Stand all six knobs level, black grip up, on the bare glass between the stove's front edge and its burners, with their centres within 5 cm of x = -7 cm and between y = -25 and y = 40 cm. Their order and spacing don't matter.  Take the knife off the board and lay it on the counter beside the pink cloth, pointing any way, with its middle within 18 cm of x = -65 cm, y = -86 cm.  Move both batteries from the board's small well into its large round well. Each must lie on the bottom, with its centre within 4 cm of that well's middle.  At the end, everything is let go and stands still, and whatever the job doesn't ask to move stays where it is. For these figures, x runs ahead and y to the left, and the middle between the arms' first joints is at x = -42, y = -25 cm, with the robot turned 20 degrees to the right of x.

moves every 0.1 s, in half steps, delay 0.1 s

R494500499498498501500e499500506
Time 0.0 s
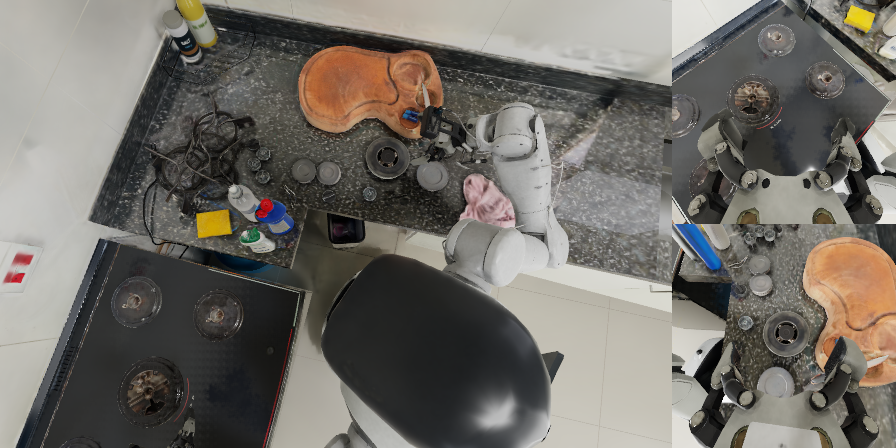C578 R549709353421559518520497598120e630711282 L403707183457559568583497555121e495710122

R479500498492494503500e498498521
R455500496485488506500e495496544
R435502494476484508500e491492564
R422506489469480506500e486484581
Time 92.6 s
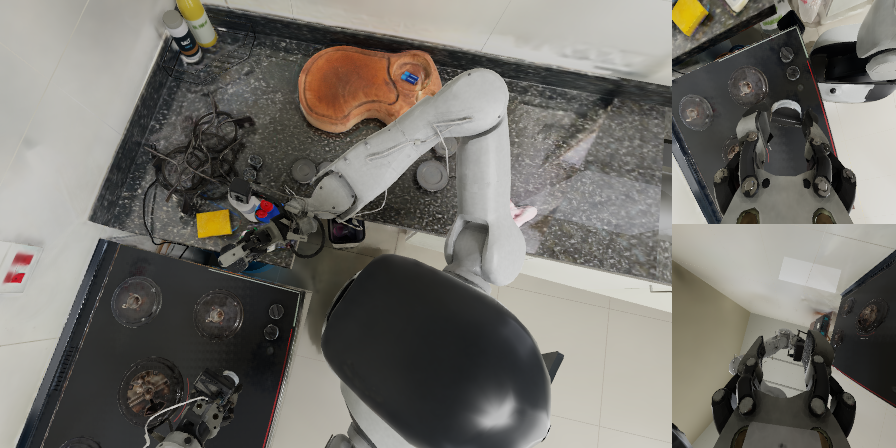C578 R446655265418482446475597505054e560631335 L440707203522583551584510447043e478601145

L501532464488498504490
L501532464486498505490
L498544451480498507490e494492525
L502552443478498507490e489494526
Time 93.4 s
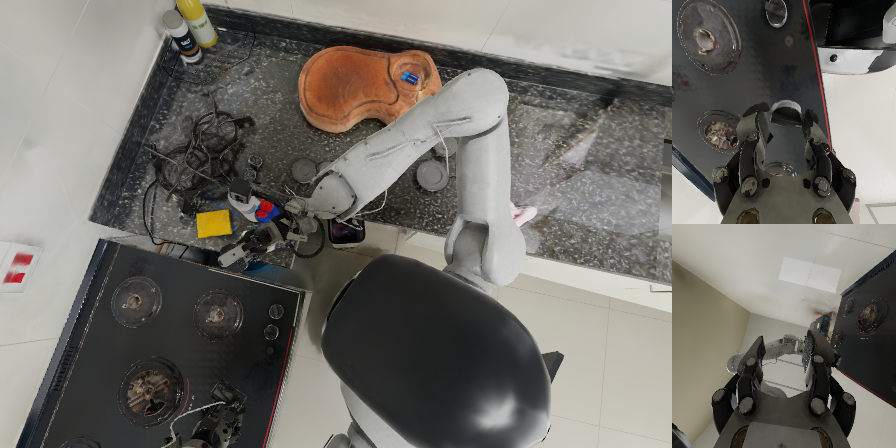C578 R446655265418482446475597505054e560631335 L439723186512595530585506448043e476599151

L505532464485498504490
L504530465487498502490
L498542451482498506490
L504552445478498507490
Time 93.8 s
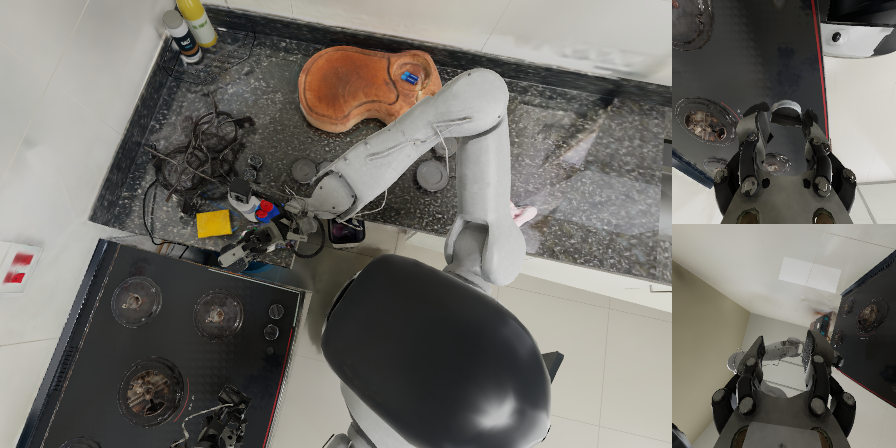C578 R446655265418482446475597505054e560631335 L438731177507598519586504449043e472600154

L506534465487498502490
L507534470488498501490
L500548457485498506490
L506548461485498504490
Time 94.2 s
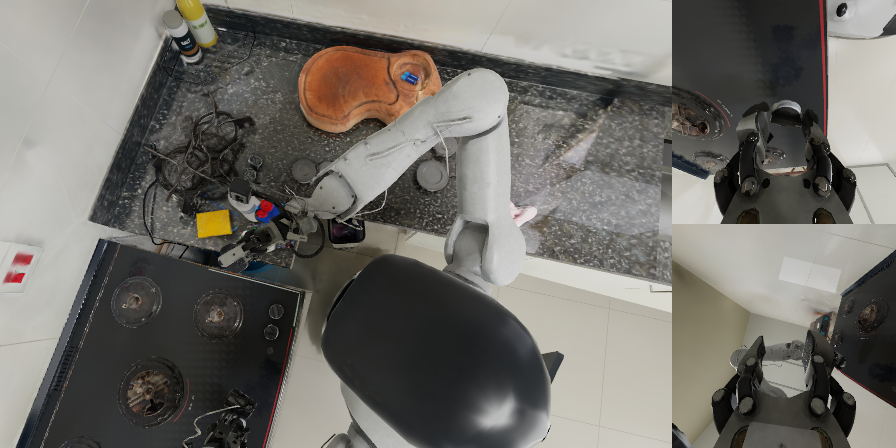C578 R446655265418482446475597505054e560631335 L437739168502600507587502450043e467603156

L508544474490498500490
L504542485493500500490
L502538489
L501524492498500501490
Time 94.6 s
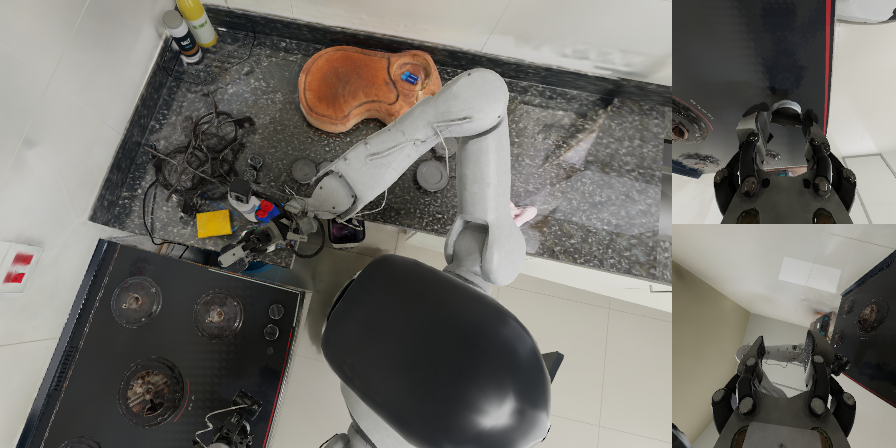C578 R446655265418482446475597505054e560631335 L438748163501600500587500451043e460608156

L501520494
L502520499
L500520500
L499516498
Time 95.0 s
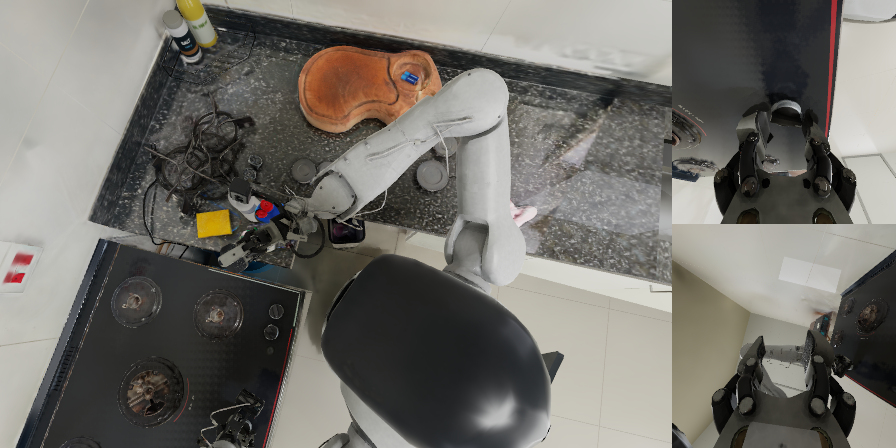C578 R446655265418482446475597505054e560631335 L438752163500600500587500451043e457612155

L499512498
L500510500
L500510500
L500512500
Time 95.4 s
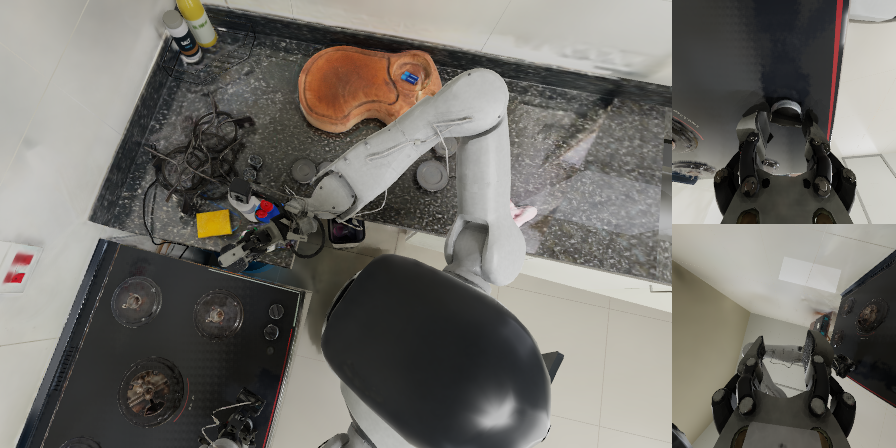C578 R446655265418482446475597505054e560631335 L438755163500600500587500451043e455614155

L497510500
L497506500
L499502498
hold
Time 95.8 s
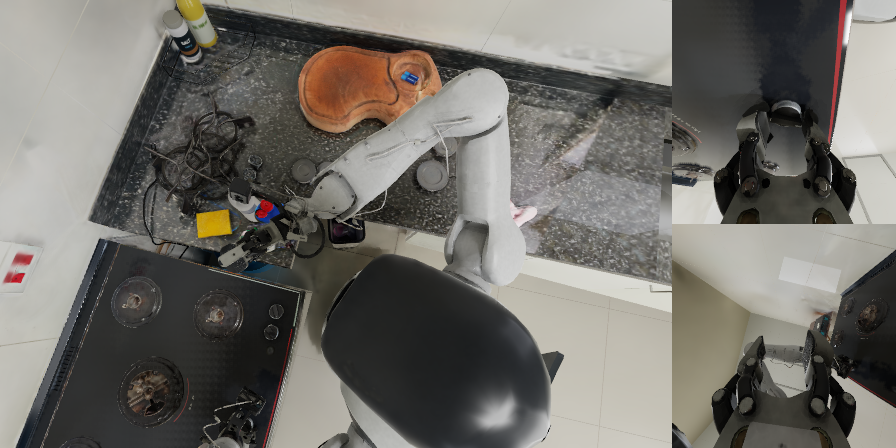C578 R446655265418482446475597505054e560631335 L438756163500600500587500451043e454615154

hold
L499502498498500501514
L499502498498500501513
L500500500500500500509
hold
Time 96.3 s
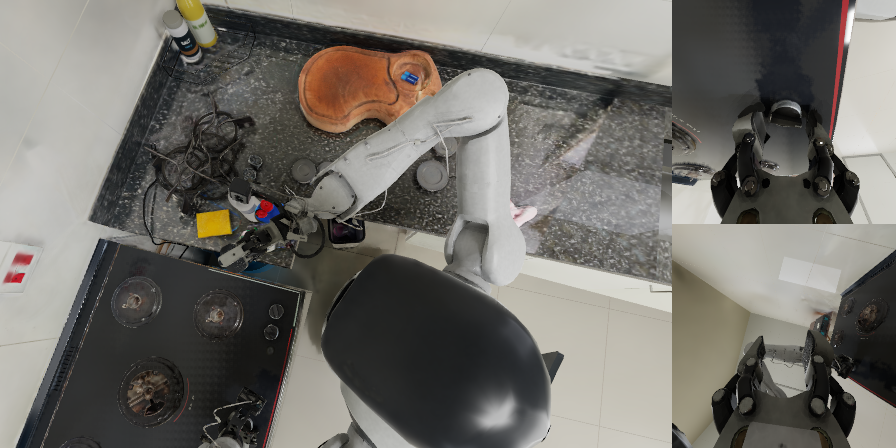C578 R446655265418482446475597505054e560631335 L438756163500600500587500451054e454615155

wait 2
L500456503
L500412507502500499500
L496404535515502496500
L499418558524502492500
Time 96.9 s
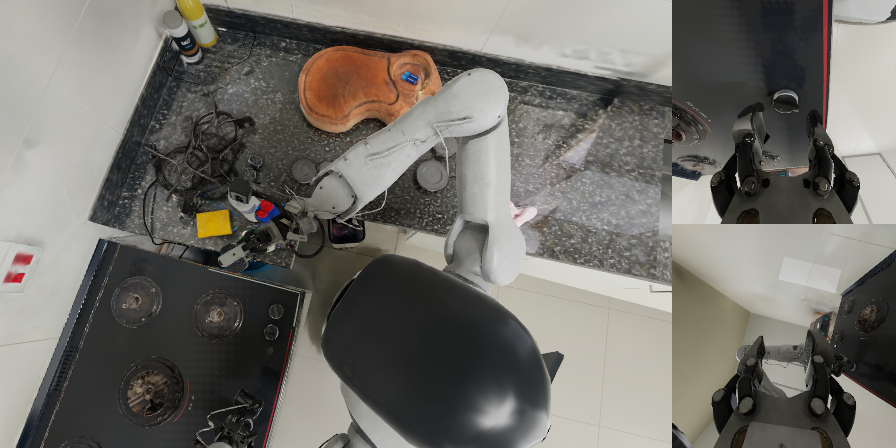C578 R446655265418482446475597505054e560631335 L439746165502600502587499450054e461608156

L498426571530504490500
L496430578533504490500
L496432581534504489500
L497432582534504489500
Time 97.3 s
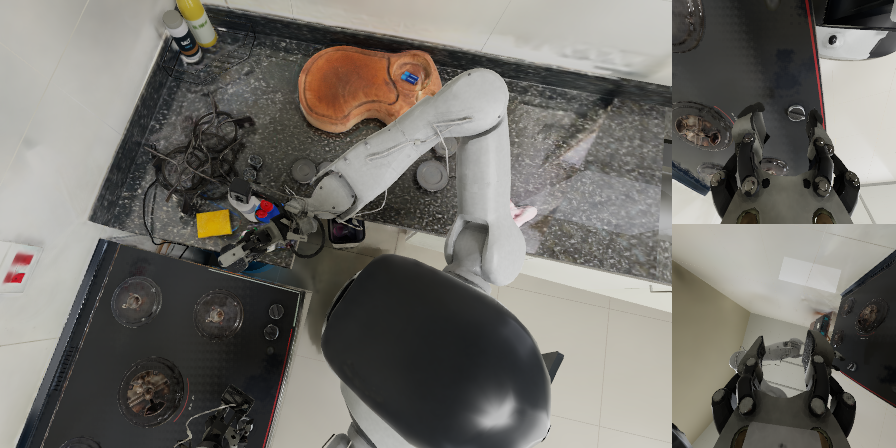C578 R446655265418482446475597505054e560631335 L440731180512596524586503448054e471602152

L497432582534504489500
L498432584534504489500
L498432584534504489500
L500432583536504488500
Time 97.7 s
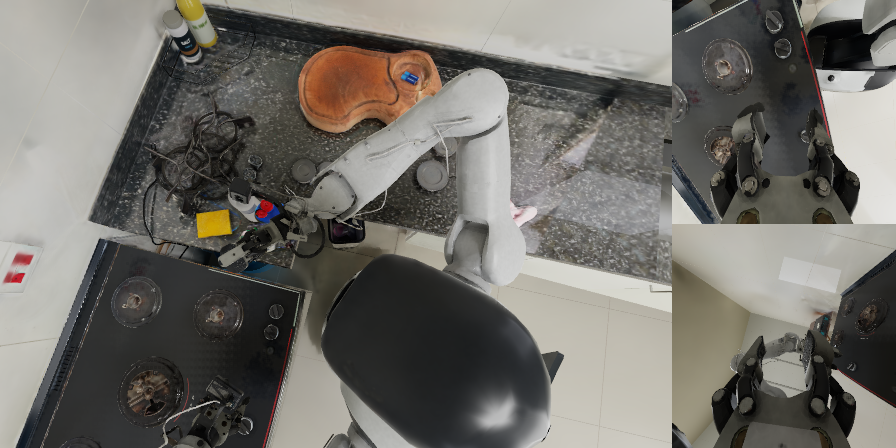C578 R446655265418482446475597505054e560631335 L441717197521586547585508447054e474602147

L500432583536506488500
L501432584536506488500
L502432583533504488500
L504434582533504488500
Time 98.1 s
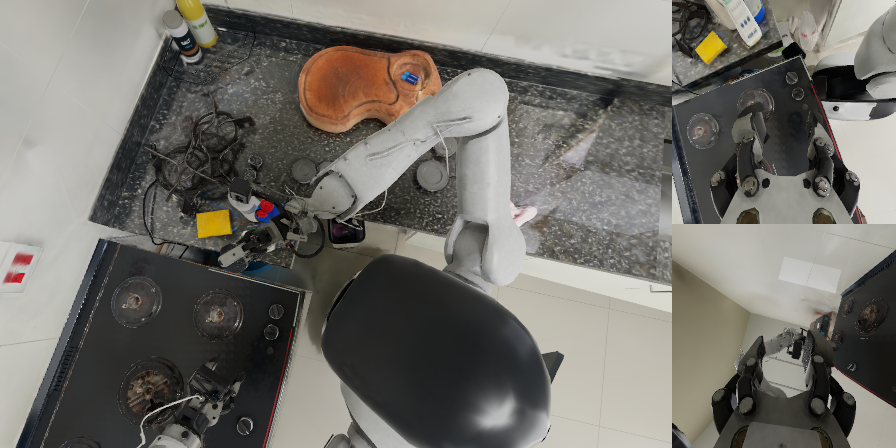C578 R446655265418482446475597505054e560631335 L441702215531568566584513447054e471606142

L504434582535506486500
L504434582535506486500e467518510
L503434580535504486500e466516518
L503436580533504488500
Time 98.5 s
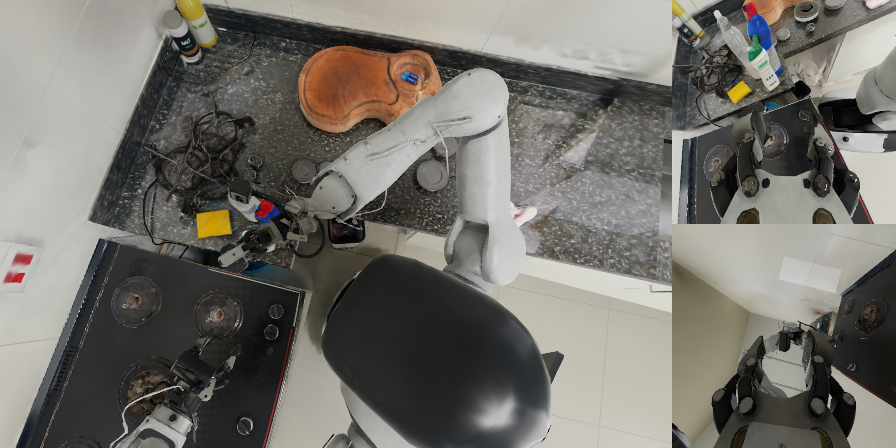C578 R446655265418482446475597505054e560631335 L442688232539545580584518449054e465610142

L504436582533506488500
L506434581535506486500
L506436581535506486500
L506436581535506486500
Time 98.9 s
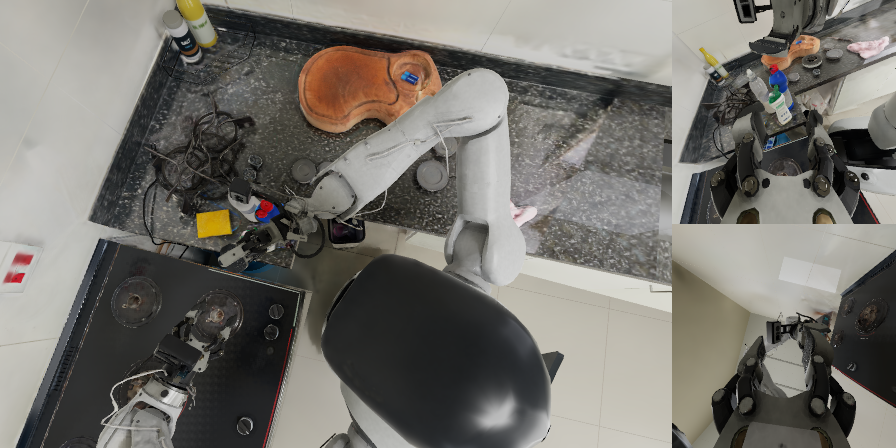C578 R446655265418482446475597505054e560631335 L443673249545520587584523451054e458615146

L503464548518504491500
L501494514
hold
hold
